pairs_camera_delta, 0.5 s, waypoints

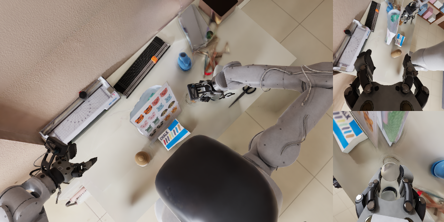R 136 -73 1218, -58 29 76, -22 -96 20, 43. L -280 148 883, 52 -46 72, 85 37 -37, 79. Camera 1236, 0 -21 -98

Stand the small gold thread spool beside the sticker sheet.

R: position x=-3 y=+8 z=+13 rotation rx=-0.2 ry=-0.1 rz=-0.8 grip=-28 | L: position x=+0 y=+0 z=+0 rotation rx=+0.0 ry=+0.0 rz=-0.1 grip=+1
